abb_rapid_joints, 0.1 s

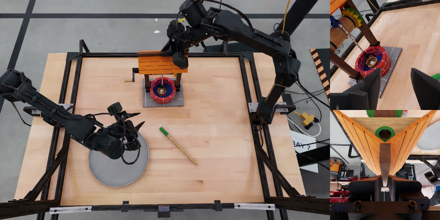R joints -28 104 105 -48 -22 -21, 168 -7 298, -3 76 -65, -100 -3 0, 9. L joints -30 88 61 -27 -58 -23, -55 86 200, 57 -69 -44, -81 -42 -40, 33. Camera -304 6 933, 36 -2 -93, -2 -100 2
T_ROB_R: MoveAbsJ [-27.9,104.3,105.5,-47.6,-22.1,-20.5], vmax, fine, tool0;
T_ROB_R: g_MoveTo 9.0;
T_ROB_L: MoveAbsJ [-30.2,88.4,61.1,-26.5,-58.0,-23.0], vmax, fine, tool0;
T_ROB_L: g_MoveTo 32.9;

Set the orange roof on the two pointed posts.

T_ROB_R: MoveAbsJ [-27.9,103.6,102.8,-45.4,-22.1,-20.5], vmax, fine, tool0;
T_ROB_R: g_MoveTo 0.0;
T_ROB_L: g_MoveTo 33.6;
